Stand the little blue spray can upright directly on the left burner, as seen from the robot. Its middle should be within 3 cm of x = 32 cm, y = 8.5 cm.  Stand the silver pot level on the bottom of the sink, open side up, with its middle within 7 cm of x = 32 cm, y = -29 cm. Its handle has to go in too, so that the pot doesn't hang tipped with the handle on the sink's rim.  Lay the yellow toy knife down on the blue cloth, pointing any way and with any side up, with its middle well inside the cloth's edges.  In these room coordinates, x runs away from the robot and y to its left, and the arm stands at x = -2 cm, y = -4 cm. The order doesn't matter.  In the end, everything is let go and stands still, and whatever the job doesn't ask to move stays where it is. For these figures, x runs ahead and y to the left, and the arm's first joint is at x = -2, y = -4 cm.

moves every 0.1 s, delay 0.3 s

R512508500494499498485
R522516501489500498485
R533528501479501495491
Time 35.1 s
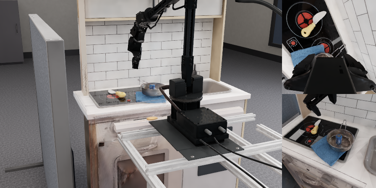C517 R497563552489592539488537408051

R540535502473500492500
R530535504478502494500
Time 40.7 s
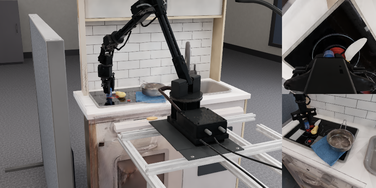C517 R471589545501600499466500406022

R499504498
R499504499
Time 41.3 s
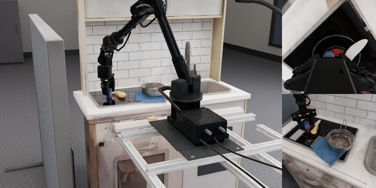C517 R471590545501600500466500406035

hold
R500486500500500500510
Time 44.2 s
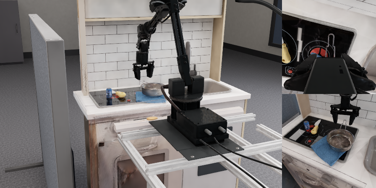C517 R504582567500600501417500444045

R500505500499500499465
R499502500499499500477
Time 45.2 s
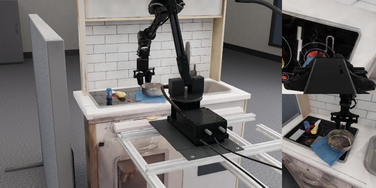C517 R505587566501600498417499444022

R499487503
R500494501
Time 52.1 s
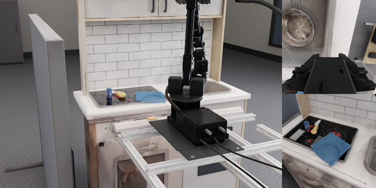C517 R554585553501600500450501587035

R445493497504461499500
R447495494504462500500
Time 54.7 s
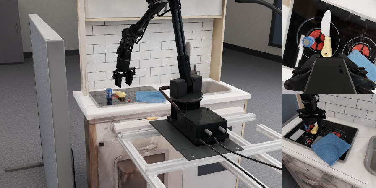C517 R485582546491599513423501437035

R501519498
R502515497
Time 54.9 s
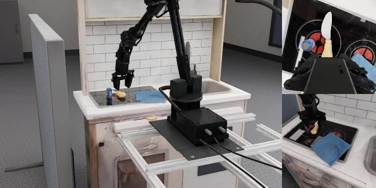C517 R483585547490598514423501436039

R502509496499500499470
R503504496499500499470
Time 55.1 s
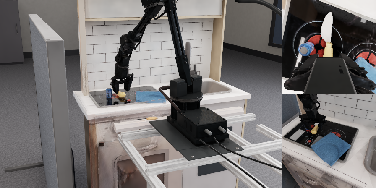C517 R482590548489598515423501436039

R502502497499500499481
R502502497499500499486
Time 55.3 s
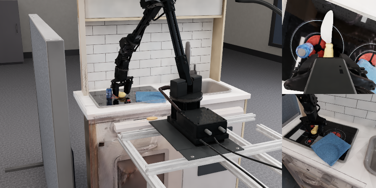C517 R482592548489598514423501436034

R502502497499500499486
R502502497499500499486
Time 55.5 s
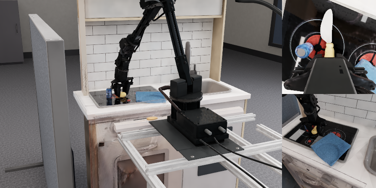C517 R482592548489598514423501436025

R502491498
R502480498
R501473499
R499466502
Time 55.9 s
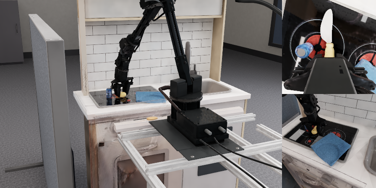C517 R482592547489598514423501436025

R499477503
R498488504
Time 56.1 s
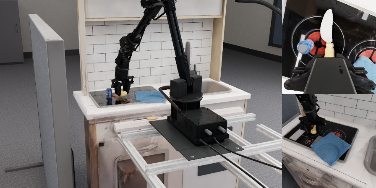C517 R483591546491599512423500436025

R499495503
R500496503
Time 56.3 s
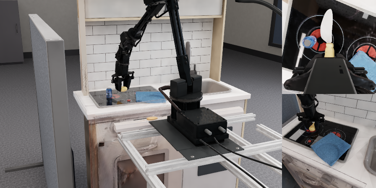C517 R483585545491599511423500436025

R500495503
R500496503
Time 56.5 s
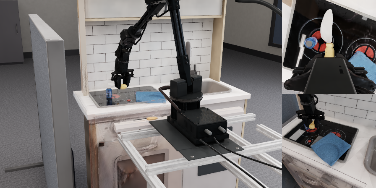C517 R483584546490599511423500436025

R499496503
R500498502
hold
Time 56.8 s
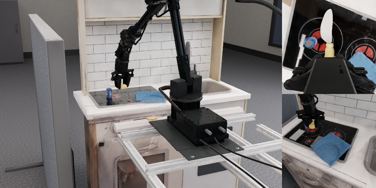C517 R483584546490599512423500436025

hold
hold
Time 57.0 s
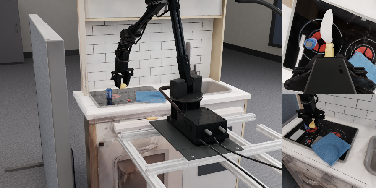C517 R483583546490599512423500436025

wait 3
R511500497500499500490
R522499495500497500490
R539500490499494500490
R550502488499493500490
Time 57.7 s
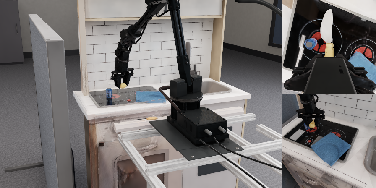C517 R483583546490599512423500436025

R555501488500493501490
R554501488500493501490
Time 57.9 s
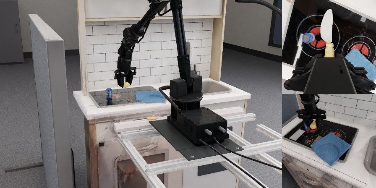C517 R486582545490599513426501433025

R547507490500495501490
R539513491500497501490
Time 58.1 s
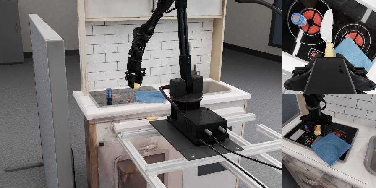C517 R495582543490599511431501428025

R525519493
R515522496
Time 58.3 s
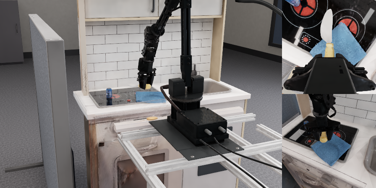C517 R507583540488599510438500422025

R507519496
R504517495
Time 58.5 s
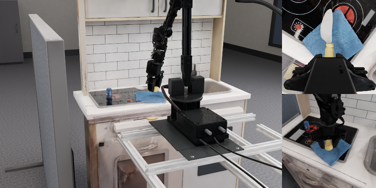C517 R513584539487599510440500420025

R502510496498500500514
R501506496498500500512
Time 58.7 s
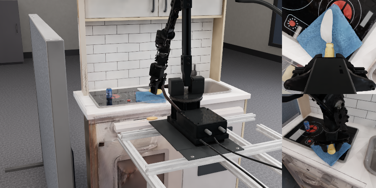C517 R516588539487598512440501420025

R501504497499500500509
R501504497
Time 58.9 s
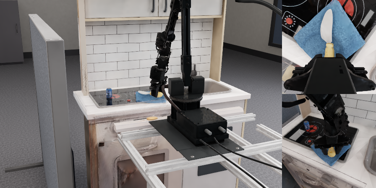C517 R516590539487599511440501420026

R502504497
R502504497
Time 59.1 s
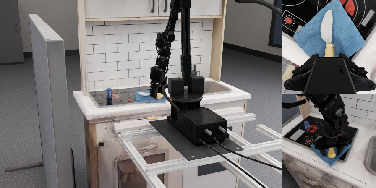C517 R516590539487599511440501420035

R501503498
hold
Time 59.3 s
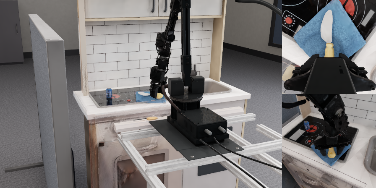C517 R516590539487599511440500420035

hold
hold
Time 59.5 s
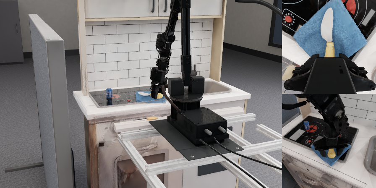C517 R517591539487599510440500420035

hold
R500489500500500500516
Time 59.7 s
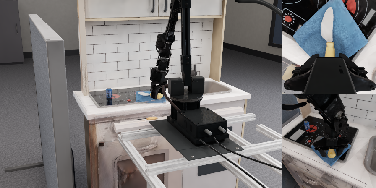C517 R517591539487599510440500420035

R500478500500500500516
R500465501501500500509
R500457503
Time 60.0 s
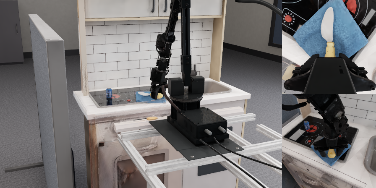C517 R517591538487599509440499420038

R500459507504501500500
R500466505503501500500
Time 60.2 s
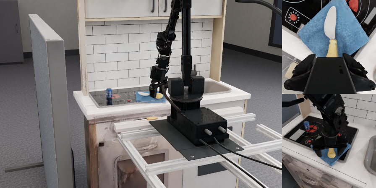C517 R517587537487599507440497420050

R501479504
R501490503
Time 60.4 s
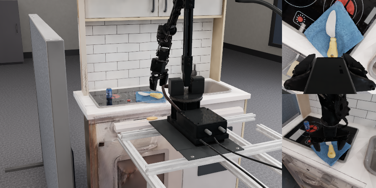C517 R516580537486599507440497420050

R501495502
R501496502
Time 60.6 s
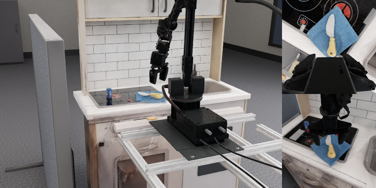C517 R516576537486599507440498420050

R501497502
R501496502
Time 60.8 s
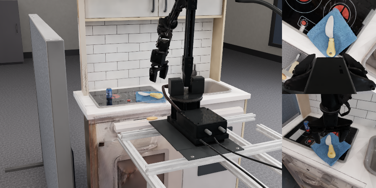C517 R516574538486599508439498420050

R500497502
R500498501
hold
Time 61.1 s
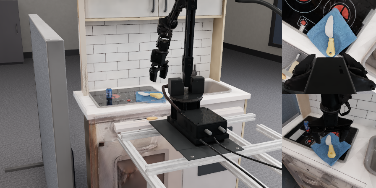C517 R516574538486599509439499421050

hold
hold
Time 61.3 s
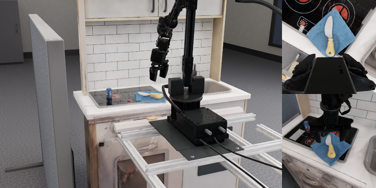C517 R516573538487599509439499421050

hold
hold
